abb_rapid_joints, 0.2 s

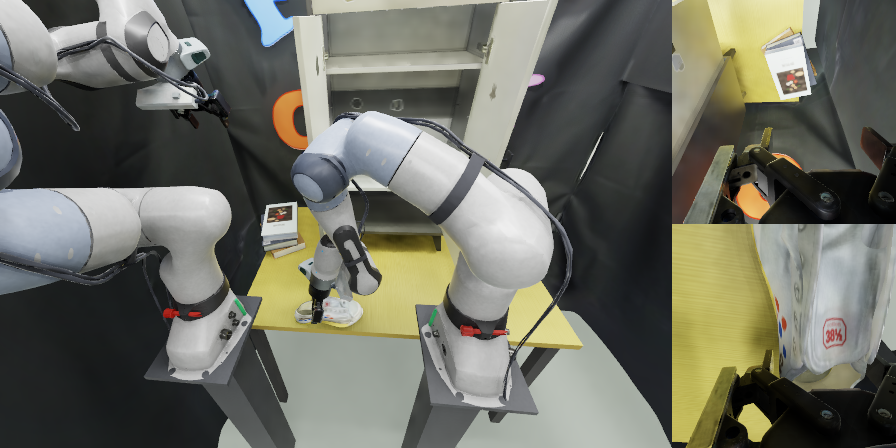R joints 68 66 -16 -123 -50 212 12, 198 108 29, -4 26 -96, -98 -17 0, 88. L joints 4 -62 6 -159 1 126 9, 353 359 649, 48 -1 -88, 1 100 0, 88. Camera -382 -82 862, 80 12 -59, 11 -99 -6
T_ROB_R: MoveAbsJ [68.4,66.3,-16.4,-122.9,-50.5,212.1,12.0], vmax, fine, tool0;
T_ROB_R: g_MoveTo 87.7;
T_ROB_L: MoveAbsJ [4.1,-61.7,5.9,-158.8,0.8,126.2,8.8], vmax, fine, tool0;
T_ROB_L: g_MoveTo 88.0;

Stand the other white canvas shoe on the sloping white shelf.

T_ROB_R: MoveAbsJ [68.7,65.9,-16.4,-123.2,-50.5,211.7,12.0], vmax, fine, tool0;
T_ROB_R: g_MoveTo 87.9;
